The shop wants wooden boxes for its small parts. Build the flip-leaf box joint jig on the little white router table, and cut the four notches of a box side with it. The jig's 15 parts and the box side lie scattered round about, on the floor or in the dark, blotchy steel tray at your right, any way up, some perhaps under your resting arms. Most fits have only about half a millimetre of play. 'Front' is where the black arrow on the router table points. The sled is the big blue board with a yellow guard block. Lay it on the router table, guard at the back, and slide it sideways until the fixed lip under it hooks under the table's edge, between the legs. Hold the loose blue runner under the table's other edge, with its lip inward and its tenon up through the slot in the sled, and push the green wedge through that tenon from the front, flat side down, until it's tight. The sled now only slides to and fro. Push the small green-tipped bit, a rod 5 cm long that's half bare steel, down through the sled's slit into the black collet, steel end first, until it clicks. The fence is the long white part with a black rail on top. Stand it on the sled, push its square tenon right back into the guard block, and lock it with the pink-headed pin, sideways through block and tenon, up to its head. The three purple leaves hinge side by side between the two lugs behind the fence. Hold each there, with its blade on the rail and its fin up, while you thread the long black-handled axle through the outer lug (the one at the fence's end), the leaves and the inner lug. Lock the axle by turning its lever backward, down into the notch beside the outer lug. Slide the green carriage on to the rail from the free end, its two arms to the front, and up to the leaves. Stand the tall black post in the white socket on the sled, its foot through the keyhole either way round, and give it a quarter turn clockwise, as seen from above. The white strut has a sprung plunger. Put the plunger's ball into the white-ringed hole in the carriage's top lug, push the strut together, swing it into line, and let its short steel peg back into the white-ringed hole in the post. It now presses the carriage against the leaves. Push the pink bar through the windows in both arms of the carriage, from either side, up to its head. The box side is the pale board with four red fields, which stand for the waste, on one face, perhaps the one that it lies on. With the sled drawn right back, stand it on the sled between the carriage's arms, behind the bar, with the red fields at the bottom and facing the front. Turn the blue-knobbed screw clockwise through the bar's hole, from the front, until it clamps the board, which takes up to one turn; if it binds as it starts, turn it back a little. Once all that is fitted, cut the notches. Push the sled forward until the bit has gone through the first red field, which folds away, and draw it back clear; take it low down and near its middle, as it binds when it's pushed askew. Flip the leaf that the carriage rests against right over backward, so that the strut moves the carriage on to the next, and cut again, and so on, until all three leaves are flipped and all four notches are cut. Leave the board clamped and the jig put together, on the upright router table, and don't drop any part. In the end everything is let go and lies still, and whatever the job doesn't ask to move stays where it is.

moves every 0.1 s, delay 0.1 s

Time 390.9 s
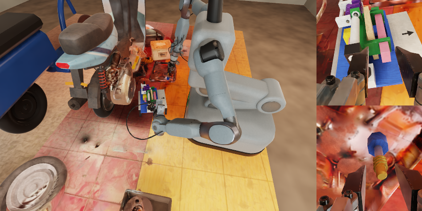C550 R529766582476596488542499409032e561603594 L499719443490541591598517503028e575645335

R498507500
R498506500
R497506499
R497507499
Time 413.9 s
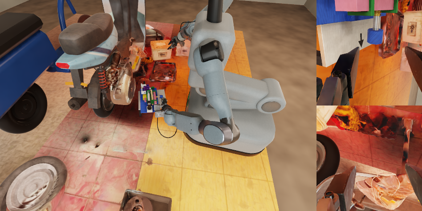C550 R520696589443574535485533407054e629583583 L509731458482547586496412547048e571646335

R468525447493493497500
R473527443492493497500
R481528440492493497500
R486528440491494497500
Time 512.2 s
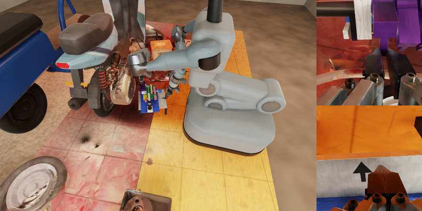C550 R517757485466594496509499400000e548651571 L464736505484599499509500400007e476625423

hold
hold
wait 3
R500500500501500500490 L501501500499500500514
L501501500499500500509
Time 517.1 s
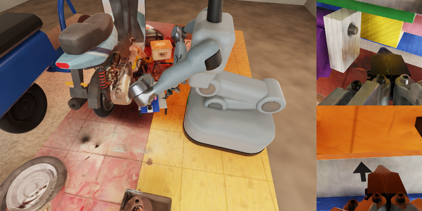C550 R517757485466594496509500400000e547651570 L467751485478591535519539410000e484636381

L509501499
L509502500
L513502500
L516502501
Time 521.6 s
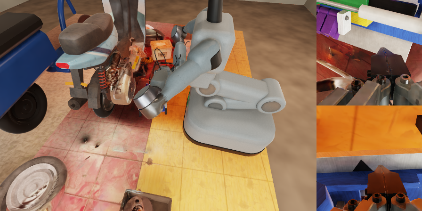C550 R515757485466594497509500400000e547651570 L493721467476590536519541411000e493625356

R493497500
R493498499
R492499499
R490499499
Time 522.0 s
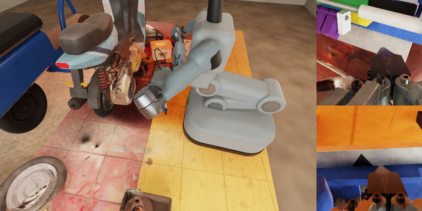C550 R514757485467594497510500400000e546650570 L493721467476590536519541411000e493625356

R488498499
R486498499
R485497500
R484497500
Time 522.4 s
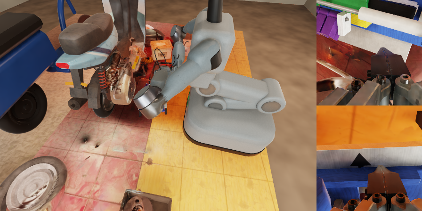C550 R513757485468595497510500401000e545650569 L493721467476590536519541411000e493625356

R483497500
R484497500
R484497500
R484497500
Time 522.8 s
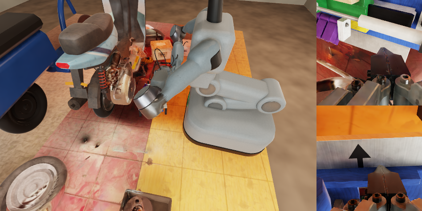C550 R510757484468595497510500400000e544650569 L493721467476590536519541411000e493625356

R485497500
R484496500
R484496500
R484497500
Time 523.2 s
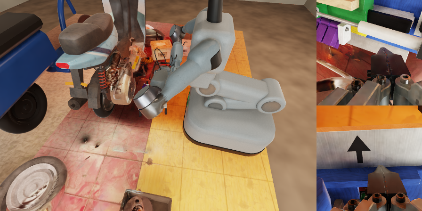C550 R508757484468595497510500400000e543650568 L493721467476590536519541411000e493625356

R485497500
R485497500
R484497500
R486497500
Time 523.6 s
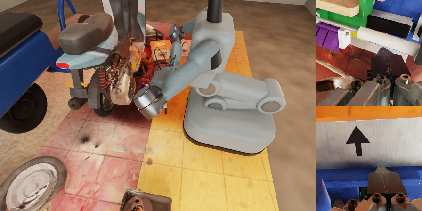C550 R506757484468595496510500401000e542650568 L493721467476590536519541411000e493625356

R489496500
R492496500
R492497500
R492497500
R492497500
R493497500
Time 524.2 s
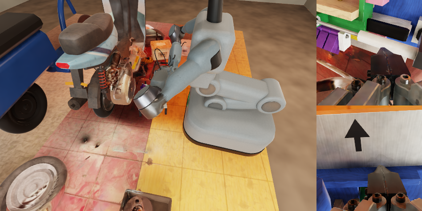C550 R505757484467594497510500400000e542650568 L493721467476590536519541411000e493625356

R493497500
R495498500
R496498500
R496498501
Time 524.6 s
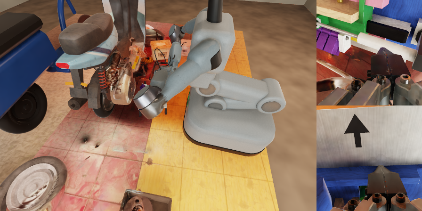C550 R503757484467594496510500400000e542650568 L493721467476590536519541411000e493625356

R497499501
hold
hold
hold
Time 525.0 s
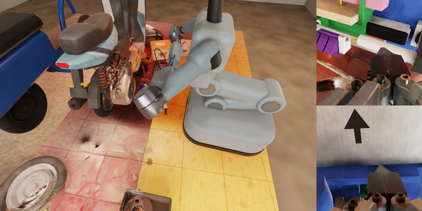C550 R503756484466594496510500400000e542649568 L493721467476590536519541411000e493625356

R506499501
R512498501
R526495497497491507500
R539493493494483514500
R540489516493479516500
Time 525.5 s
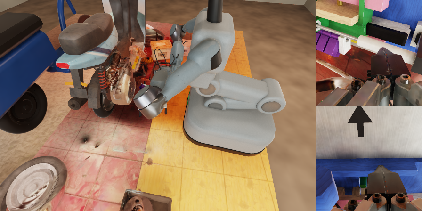C550 R505752484452587489520498402000e549644575 L493721467476590536519541411000e493625356

R531484539493477517500
R521481557494478518500
R520481556494478517500
R516494538498489508500
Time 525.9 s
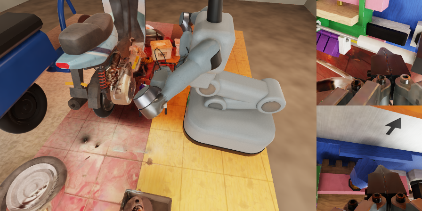C550 R512742500438567459554499416000e565629590 L493721467476590536519541411000e493625356

R510506518
R507503497
R507503498
R507503499
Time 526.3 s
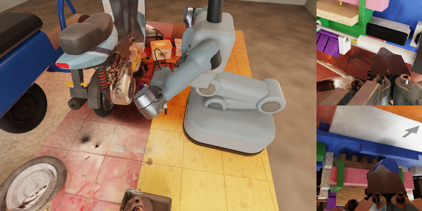C550 R513742505437566459554500416000e571623593 L493721467476590536519541411000e493625356

R507503499
R506503499
R505502499
R503501499
hold
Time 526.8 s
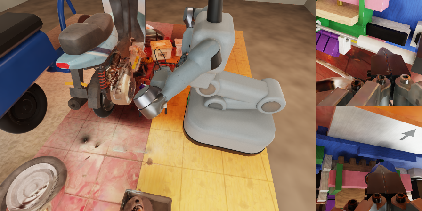C550 R514743504438567459554500416000e571623593 L493721467476590536519541411000e493625356

hold
R500501500500500500540 L500500500500500500540
R500500500500499500540 L500500500500500500540
R500500501500500500532 L500500500500500500533
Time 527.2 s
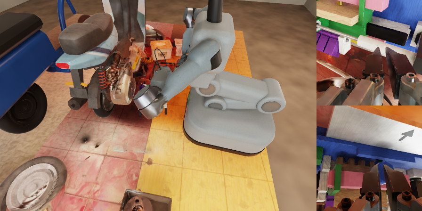C550 R515743504438567459555499416027e571623593 L493721467476590536519541411026e493625356

R499500502500500500513 L500500500500500500514
hold
hold
hold
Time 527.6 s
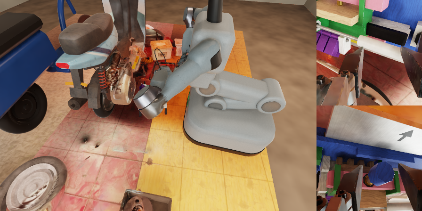C550 R514743504438567459555499416040e571623593 L493721467476590536519541411039e493625356

hold
hold
hold
hold
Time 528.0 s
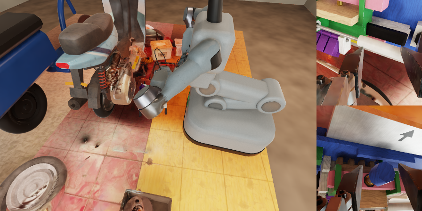C550 R514743504438567459555499416040e571623593 L493721467476590536519541411040e493625356

hold
hold
hold
hold
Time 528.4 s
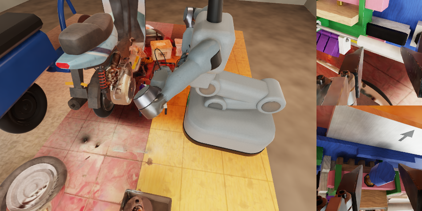C550 R514743504438567459555499416040e571623593 L493721467476590536519541411040e493625356

hold
hold
hold
hold
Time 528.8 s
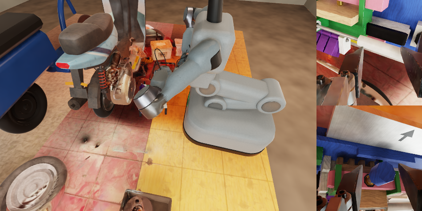C550 R514743504438567459555499416040e571623593 L493721467476590536519541411040e493625356

done
